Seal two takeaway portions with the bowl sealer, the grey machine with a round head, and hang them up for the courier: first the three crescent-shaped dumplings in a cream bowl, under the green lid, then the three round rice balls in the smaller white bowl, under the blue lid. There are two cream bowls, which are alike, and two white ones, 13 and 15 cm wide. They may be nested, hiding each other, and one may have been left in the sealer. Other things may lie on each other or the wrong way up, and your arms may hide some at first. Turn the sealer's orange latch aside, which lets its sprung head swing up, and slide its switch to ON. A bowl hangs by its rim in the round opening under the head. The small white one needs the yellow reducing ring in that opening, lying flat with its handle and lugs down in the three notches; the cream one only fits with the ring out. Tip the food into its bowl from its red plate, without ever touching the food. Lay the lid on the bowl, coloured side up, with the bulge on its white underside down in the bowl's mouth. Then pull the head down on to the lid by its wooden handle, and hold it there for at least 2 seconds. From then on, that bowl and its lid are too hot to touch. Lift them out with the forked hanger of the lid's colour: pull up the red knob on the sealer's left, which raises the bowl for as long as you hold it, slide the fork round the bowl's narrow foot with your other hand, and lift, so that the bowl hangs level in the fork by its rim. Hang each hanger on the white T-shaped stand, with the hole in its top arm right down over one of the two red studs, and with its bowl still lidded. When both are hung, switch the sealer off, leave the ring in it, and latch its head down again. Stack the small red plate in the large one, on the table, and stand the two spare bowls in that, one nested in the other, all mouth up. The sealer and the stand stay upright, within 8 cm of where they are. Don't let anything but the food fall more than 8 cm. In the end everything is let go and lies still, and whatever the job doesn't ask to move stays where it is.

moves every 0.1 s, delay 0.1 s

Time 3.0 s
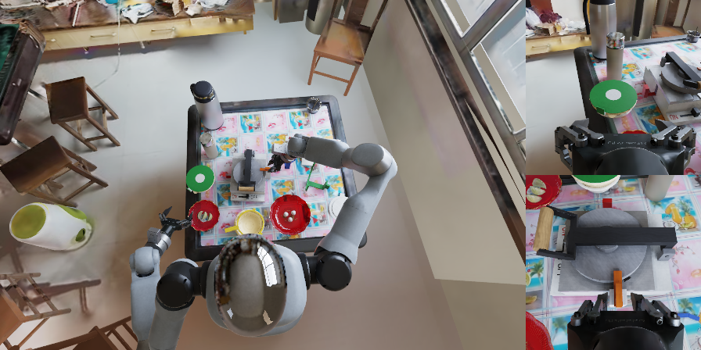C570 R504811374458591502505500600030e590684329 L407789320519558579598498478102e413739171

R500500500500500500475
R500500500500500500492
R500500500500500500491
R500500501500500500491
R500500501500506500491
R500500501500511500491
R500500500501520500491
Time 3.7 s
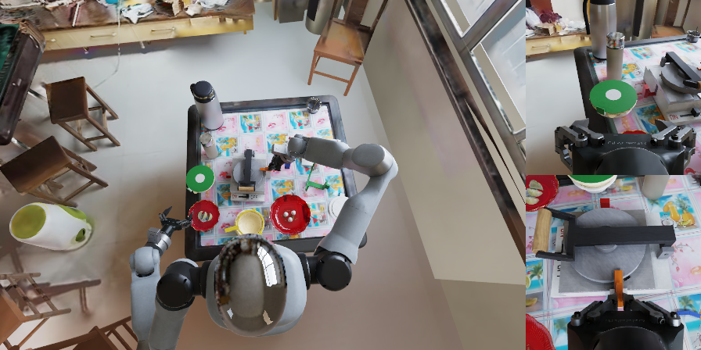C570 R504811374458591503510501599009e591684328 L407789320519558579598498478102e413739171

R500500501501527500491
R499500500501529500492
R499500500500529500492e507505496
R499500499501529500492e501503500
R500500499501529500491
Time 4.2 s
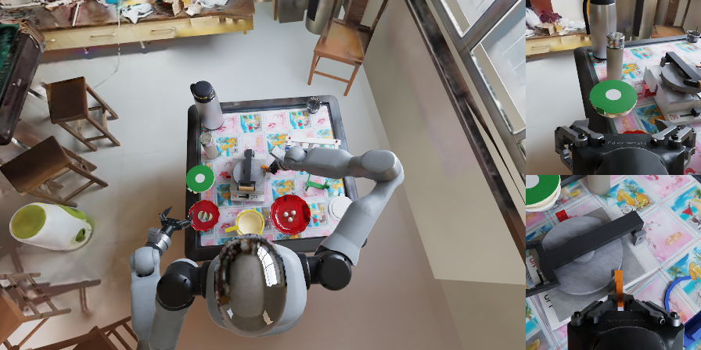C570 R504811375465591523557501582009e597688325 L407789320519558579598498478102e413739171

R500500499501529500491
R499500499500529500492
R499500499500523500492e489505508
R499500499500517500492e488501507
R499500499500510499491
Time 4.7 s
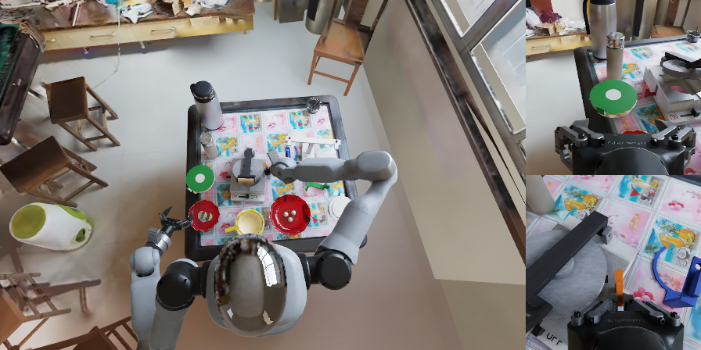C570 R505811376480591537589501546009e595692327 L407789320519558579598498478102e413739171

R499500499500505499492
hold
hold
hold
hold
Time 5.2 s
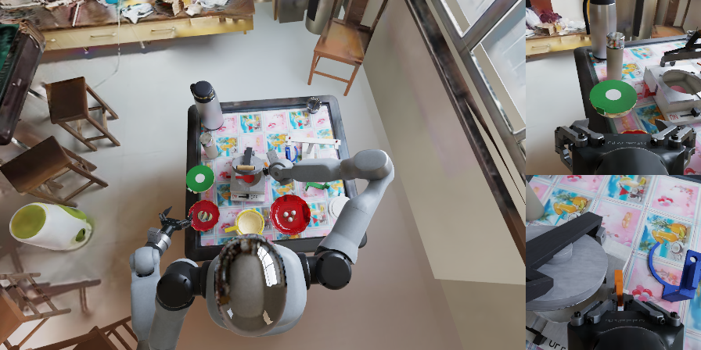C570 R505811376483591538592501539009e593692328 L407789320519558579598498478102e413739171

R499500499500500500527
R499499499500500500527
R499499499500500500522
R500499500500500500507
R501490496
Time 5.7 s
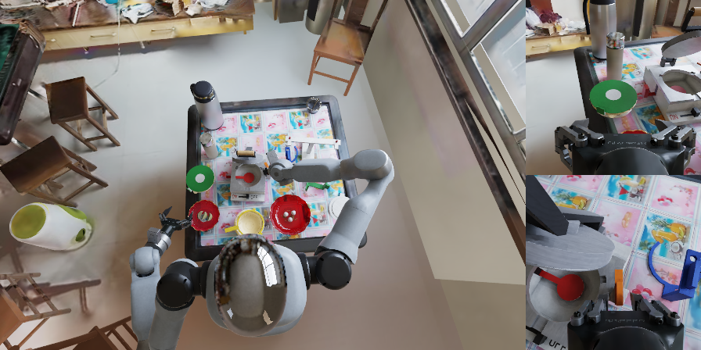C570 R505811376484591538592500539033e593692328 L407789320519558579598498478102e413739171

R503481492
R503476491
R503477492
R502484494
R502490497
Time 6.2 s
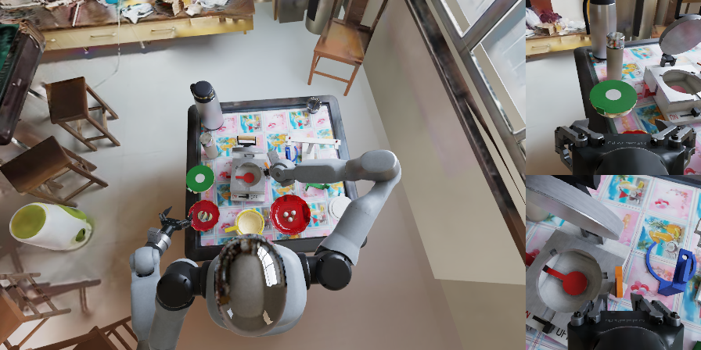C570 R506803372484591538592500539034e596688326 L407789320519558579598498478102e413739171

R502496499
R501497500
hold
hold
hold
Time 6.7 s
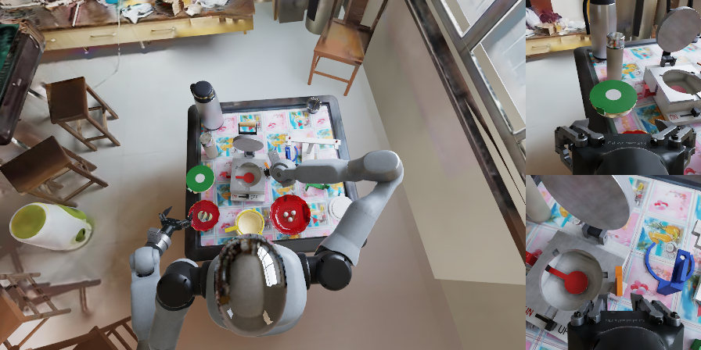C570 R506801371484591538592500539034e597687325 L407789320519558579598498478102e413739171

hold
hold
hold
hold
R492506488501496501465
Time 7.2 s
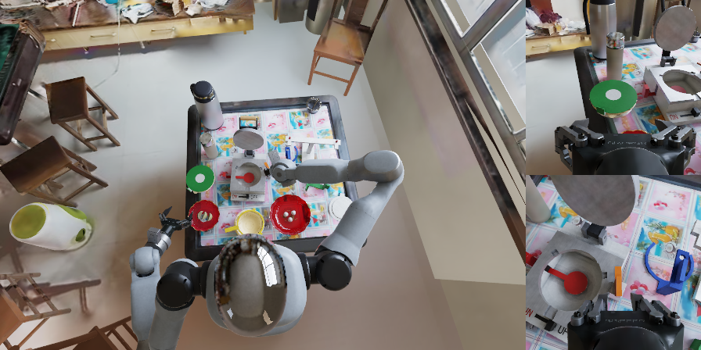C570 R507801371484591538592500539034e597687325 L407789320519558579598498478102e413739171

R484513476502492502465
R476523456501487502476
R470528446502484502495
R466533441502483502500
R467536441501483501500
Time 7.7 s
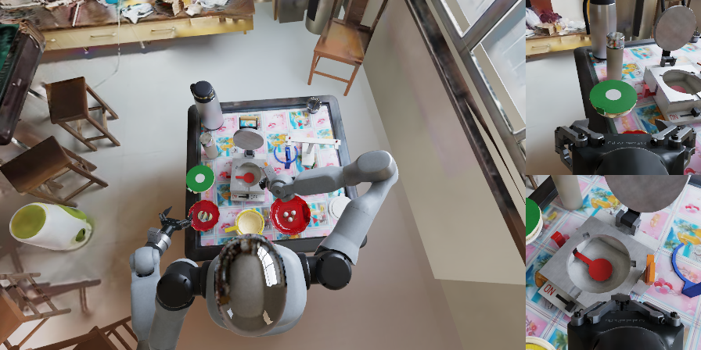C570 R496808356473588540583501555000e594692327 L407789320519558579598498478102e413739171

R477537455501488501500
R485536469500492501500e471516514
R494527483499496499500e474504512
R497515493500497499500
R499506499
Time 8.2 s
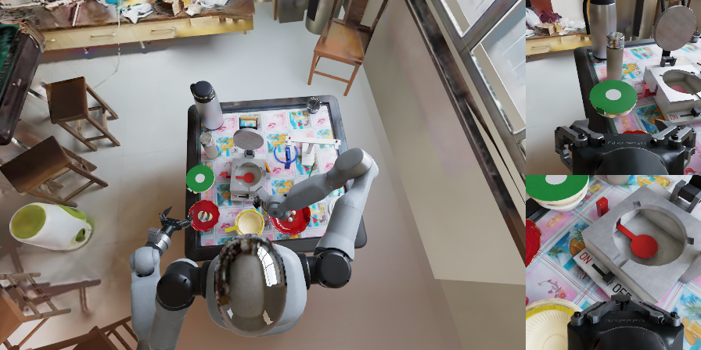C570 R487822340466587536573501568000e582700334 L407789320519558579598498478102e413739171

R500503499e494498502
Re494497502
hold
hold
hold
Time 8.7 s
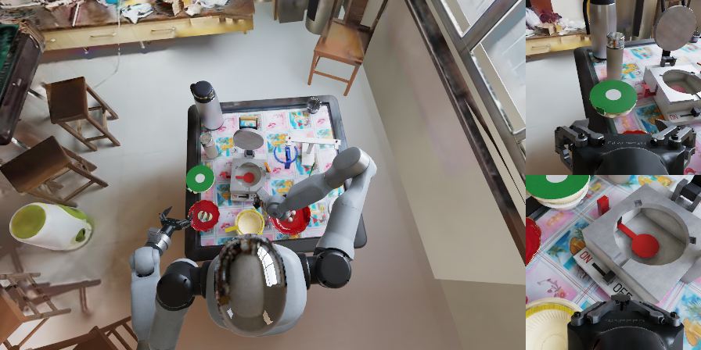C570 R487823340465587536573501569000e580700334 L407789320519558579598498478102e413739171

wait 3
R495511505
R490521509
R487524509
R484520508e470507509
R482511505e469500509
R483503504
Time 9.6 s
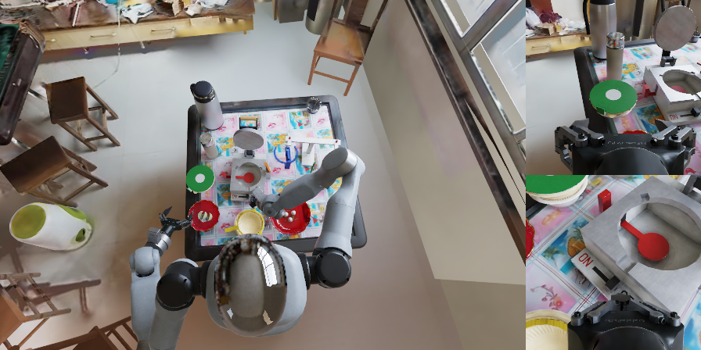C570 R481832343465587535573502568000e572705337 L407789320519558579598498478102e413739171

R483500503
R480499502
R479499500
R480499500
R483499500
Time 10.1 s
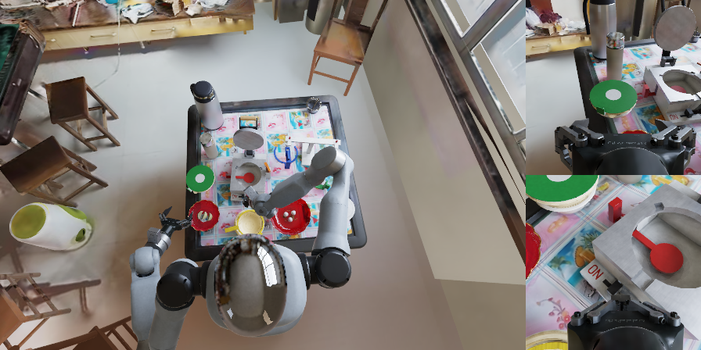C570 R473833344466587536573501568000e563706339 L407789320519558579598498478102e413739171

R487500500
R493500500
R497500500e494498501
R507493496e504492500
R516486493
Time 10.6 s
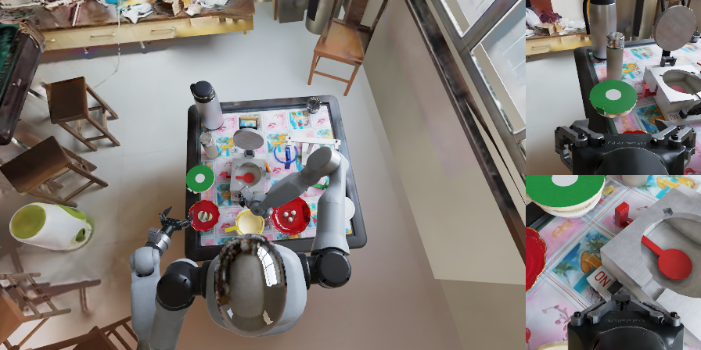C570 R469832344465587536573501568000e561706339 L407789320519558579598498478102e413739171

R520478489
R518472487
R510477490
R505486494
R502495498
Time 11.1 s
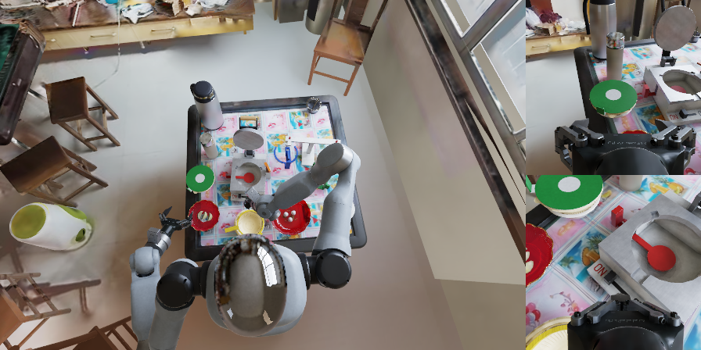C570 R476823339465587535573501569000e567698338 L407789320519558579598498478102e413739171

R501498499
hold
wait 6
R514497497501498501535
R529495494502497502535
R551495489502495502528
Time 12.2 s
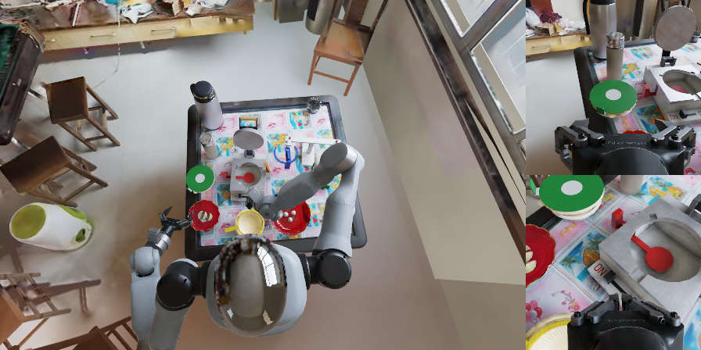C570 R479820339463586536571501570015e572695336 L407789320519558579598498478102e413739171

R561493485502493503510
R570493486502494504500
R570493488502494504500
R572496494502494503500
R572497499502494504500e564480440
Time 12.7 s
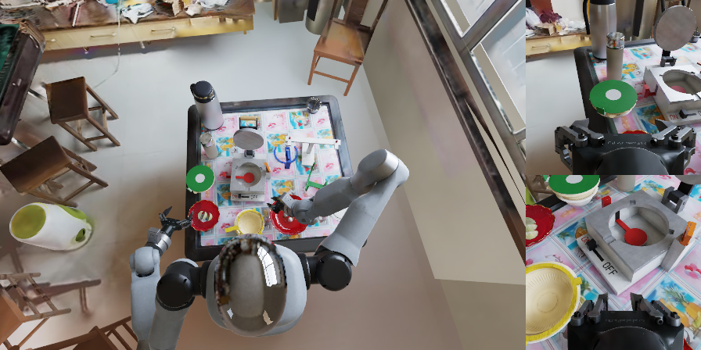C570 R508816333451580534561503579033e599684322 L407789320519558579598498478102e413739171

R573499506503494504500e559486435
R574501510503495503500
R573501514503495503500
R574501515504495503500e526496455
R575502515504494503500e523503459
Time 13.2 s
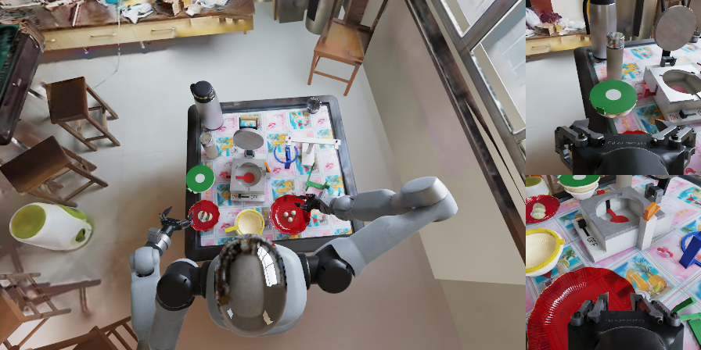C570 R541814334440574530548504587033e621677297 L407789320519558579598498478102e413739171

R574502514504494504500
R573504518504494503500
R573508519504494502500
R568514529504494502500e513541486
R563520536503495502500e505548505
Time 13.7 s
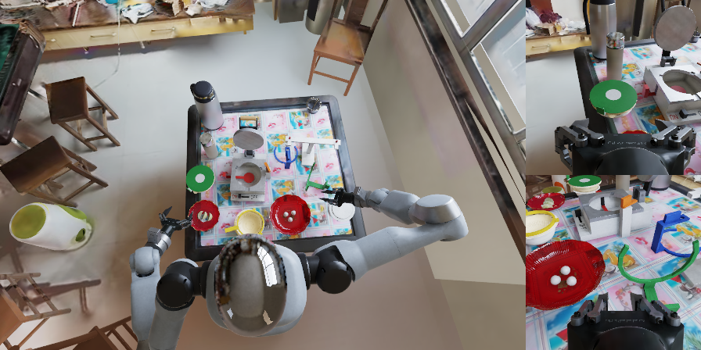C570 R573815341429566525535503594033e628683286 L407789320519558579598498478102e413739171

R552518537503498502500
R540520529502497500500
R523515516500497499500e493524516
R514510508e499517503
R506503503
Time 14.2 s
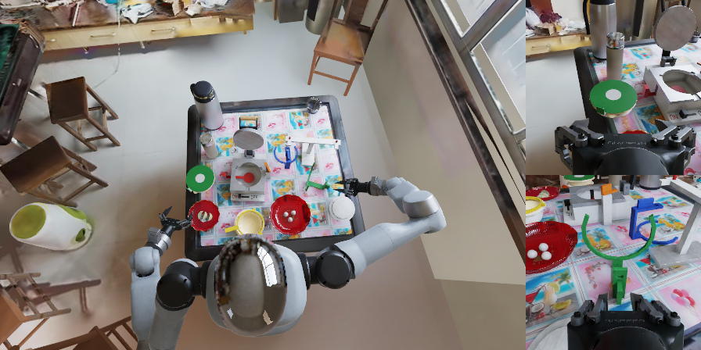C570 R591821355426563523530501595033e627699292 L407789320519558579598498478102e413739171

R503502500
R501502499
R501502499
R501501499
hold
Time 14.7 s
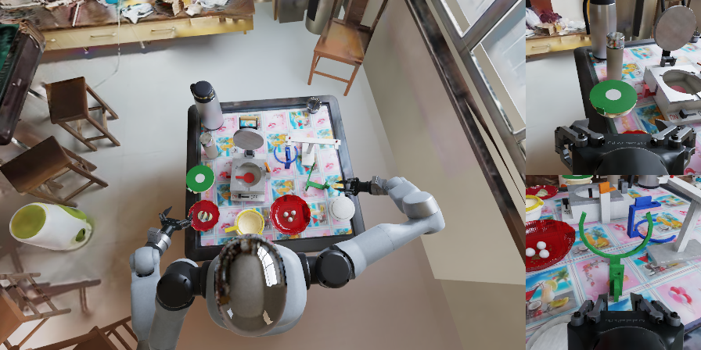C570 R592822355426563523531500595033e627701292 L407789320519558579598498478102e413739171

hold
R492507501500499500500
R484514502
R479516503
R480515502
R485512501e497510504
R489509500e499509501
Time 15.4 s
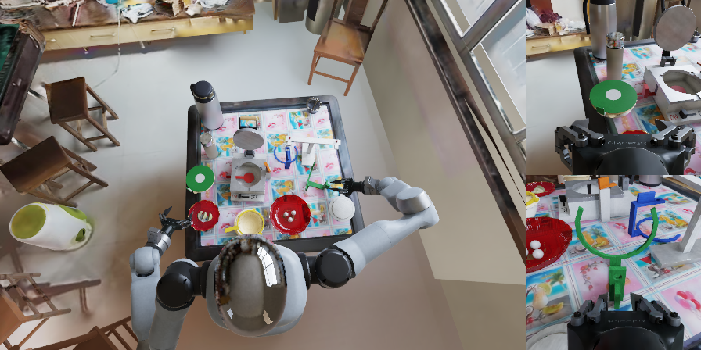C570 R586828357426563523530500595033e625703296 L407789320519558579598498478102e413739171

R495504501
R499502499
hold
hold
R500501499500499500466
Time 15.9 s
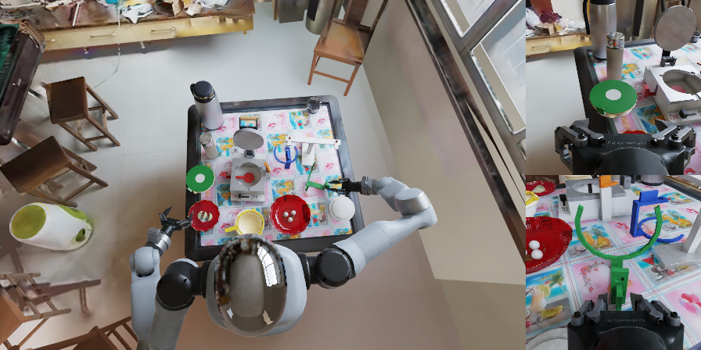C570 R584829357426563523530500595033e625705296 L407789320519558579598498478102e413739171

R500501499500499500466
R500501500500500500476
R499501500500500500492
R499501500500500500492
R499500500500500500492
R501490502500498497492
R504481503500497493492
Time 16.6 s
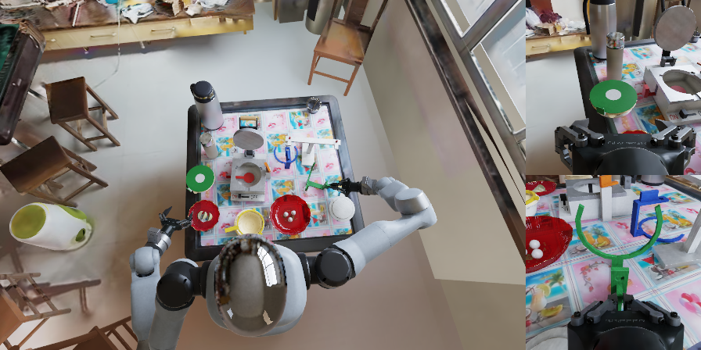C570 R584829357426564522529500596009e625703296 L407789320519558579598498478102e413739171

R509470511502494483492
R511464515503491475492
R504462520504491477492e508466477
R500469516503492481492e504477485
R500477511502492480492
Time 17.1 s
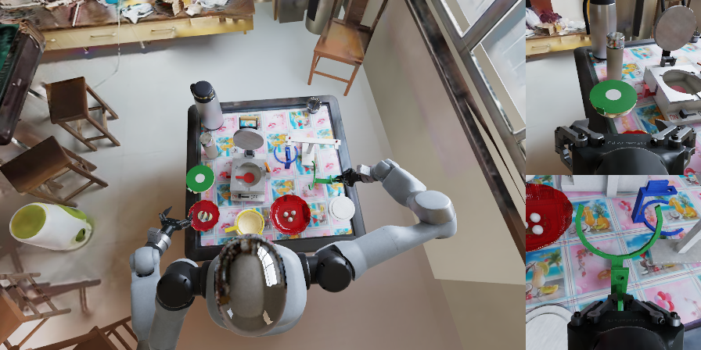C570 R591817362452586516515490598009e628687288 L407789320519558579598498478102e413739171

R500478512502490477492
R497481511502490479492
R497485509502491481492
R499490506501492479492
R497490506501491477492
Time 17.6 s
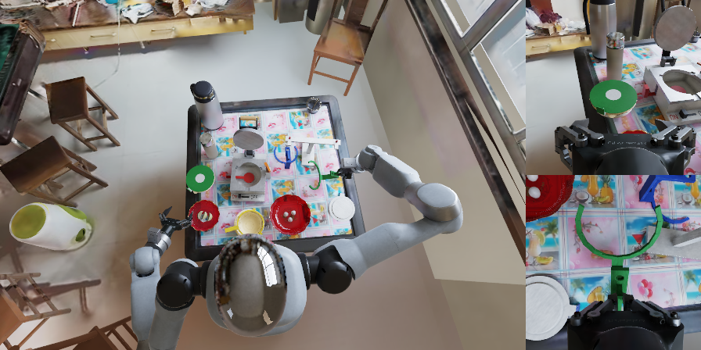C570 R593809367486598514496485599009e624676292 L407789320519558579598498478102e413739171

R495492506501490477492
R496496504500490478492
R497500503500491479492e469489534
R497503502500491479492e466493534
R496506501501490477492
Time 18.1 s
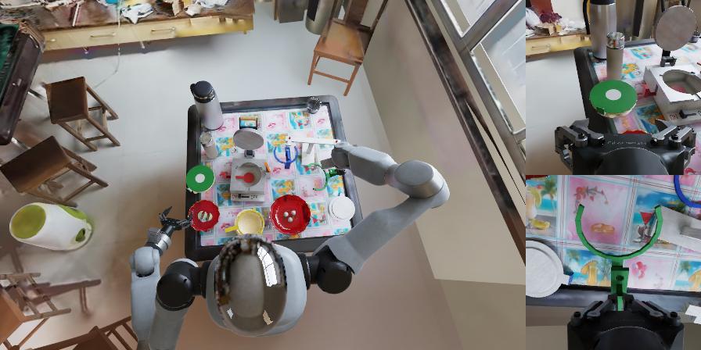C570 R594806371523596517477488597009e608667307 L407789320519558579598498478102e413739171

R495509502501489474492
R495511500500490477492
R495512500499491480492
R499508499499495487492e414491534
R504499504500494490492
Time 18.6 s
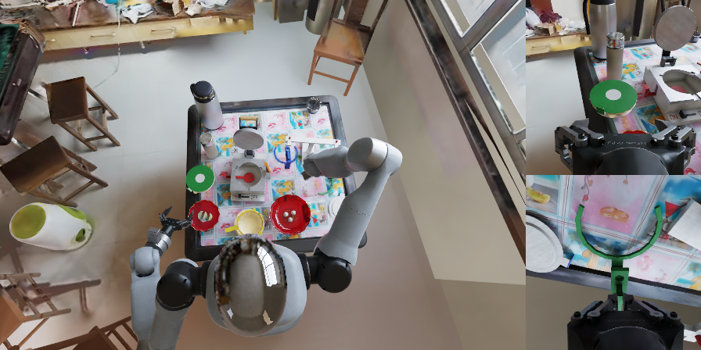C570 R593811371553581524461499592009e581666327 L407789320519558579598498478102e413739171

R506499502501498495492
R502501500e489501503
hold
hold
hold
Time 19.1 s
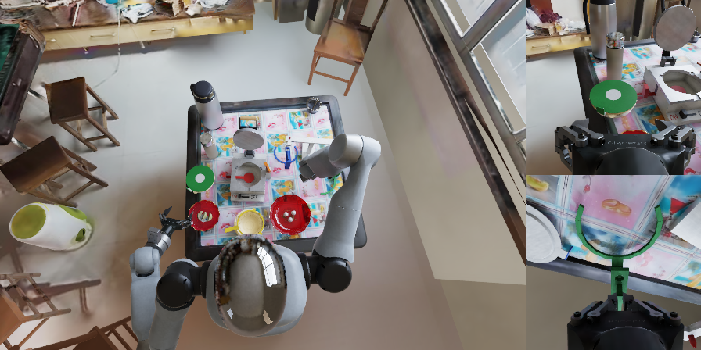C570 R594811372558577526458501591009e568665331 L407789320519558579598498478102e413739171

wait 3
R499505500
R499510500
R499510500
R500506500
R500502500e491501502
Re492499501
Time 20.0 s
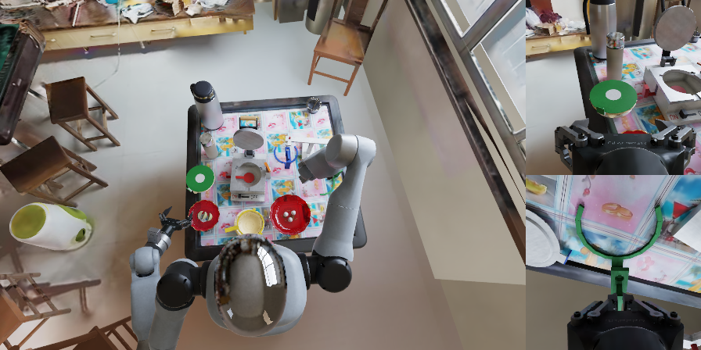C570 R593814372558577526458501591009e566668333 L407789320519558579598498478102e413739171

hold
hold
R500500501500500500527
R500500501500500500527
R499499500500500500522
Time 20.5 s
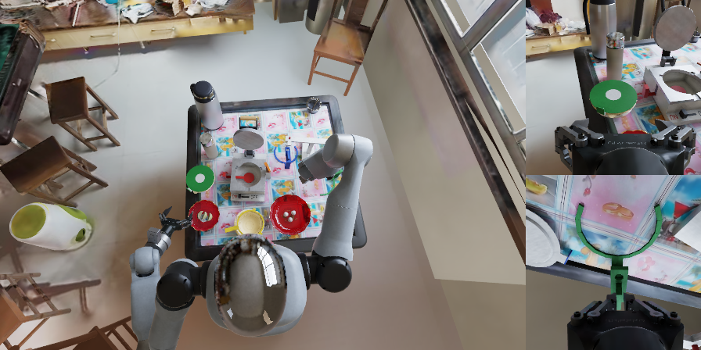C570 R594814372558577526458501591019e564667333 L407789320519558579598498478102e413739171

R499499499500500500507e490497501
R493492497e486490498
R488484495
R486480494
R485481493
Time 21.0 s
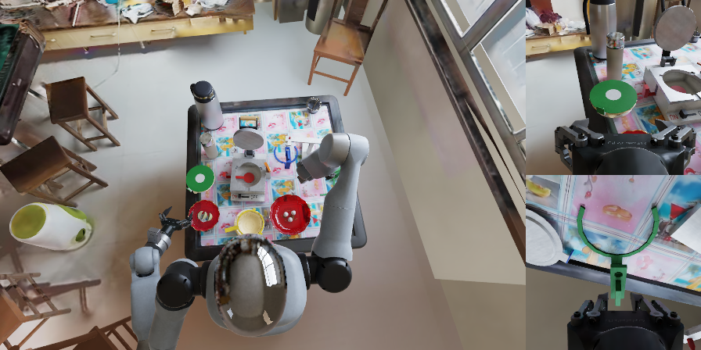C570 R591810370558577526458501591034e560664332 L407789320519558579598498478102e413739171

R489487495
R493493497
R497497498
R498498499e494498499
Re494498500
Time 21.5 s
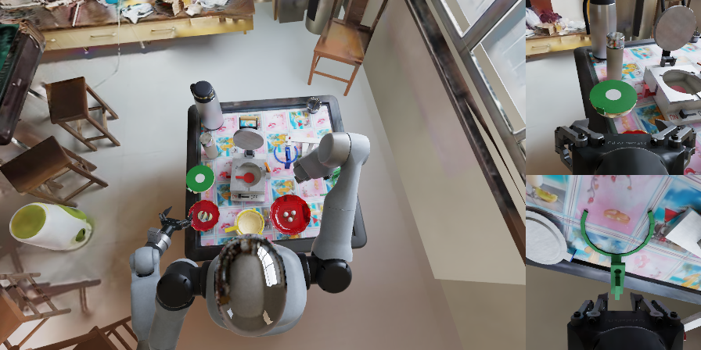C570 R587805369558577526458501591034e558659330 L407789320519558579598498478102e413739171

hold
hold
hold
hold
L500502503499505503460
L499504506498511506460
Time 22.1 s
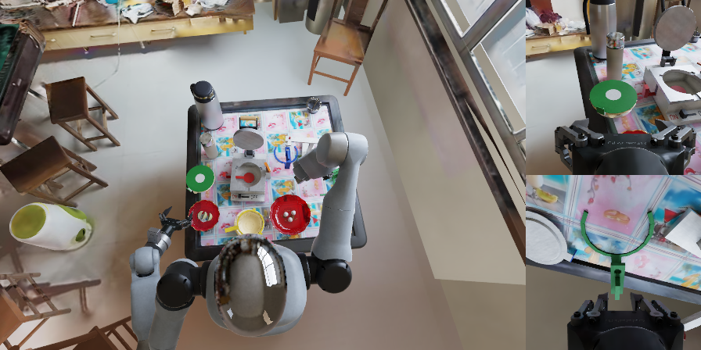C570 R587805369558577526458501591034e557659330 L408789320519559579597498477098e410738172

L497508512496520512460e434482526
L495511516495526516460e418474539
L495514518494530518463
L494515518493531518474
L493513519494531519488
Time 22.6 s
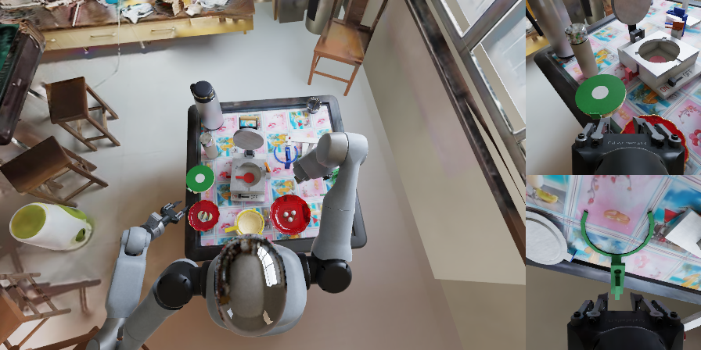C570 R587805369558577526458501591034e557659330 L408794327534571562577517438032e379728190

L493514519494531519500
L494514519493531519500e454455578
L492514520493531519500
L493514519493531519500
L492514519493531519500
